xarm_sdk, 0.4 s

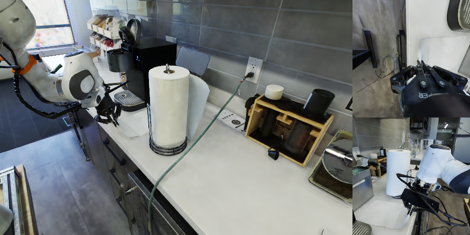R 483 164 47, 28 2 -96, 96 6 28, 9. Camera 263 -571 547, 52 66 -54, 80 -60 2
arm.set_servo_cartesian([482.5, 164.5, 47.1, 163.5, -0.1, 93.6])
arm.set_gripper_position(82)

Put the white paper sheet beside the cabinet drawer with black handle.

arm.set_servo_cartesian([476.2, 159.8, 48.1, 163.4, 0.2, 93.4])
arm.set_gripper_position(1)
